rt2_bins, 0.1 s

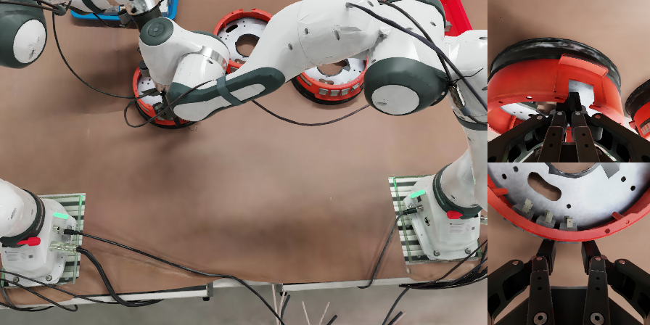R 266 141 63, 0 -1 -100, 35 -94 0, 33. L 435 181 48, -44 -23 -87, 49 -87 -2, 0. Camera -249 8 1085, 34 -2 -94, -7 -100 0

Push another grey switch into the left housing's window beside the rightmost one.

0 127 128 128 128 128 128 126 128 128 128 128 128 128 255
